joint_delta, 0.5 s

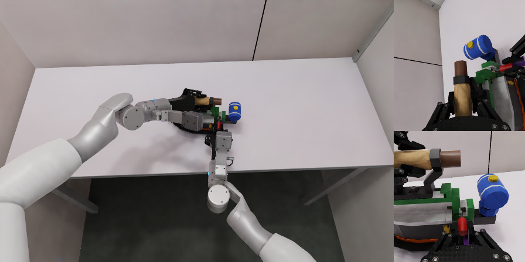R joints 22 10 -52 -75 30 -5 -47, 586 -72 68, 99 -6 -14, -6 -100 0, 14. L joints -83 27 106 -62 -26 -15 -15, 630 -17 162, 47 -76 -45, -64 5 -76, 25. Camera 147 -7 867, 47 1 -88, 0 -100 -1

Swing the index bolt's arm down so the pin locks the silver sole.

R504493497503497507494486 L500500500501500501500475
